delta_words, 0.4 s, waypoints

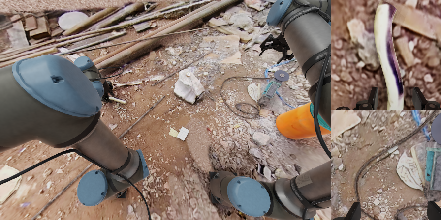R 531 535 520, 0 100 0, 80 0 -59, 88. L -371 759 420, 0 100 -1, 16 1 99, 50. Camera 776, -1 92 40, 100 2 0

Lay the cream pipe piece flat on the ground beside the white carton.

R right 0 tipaway 0 L right 0 close 49
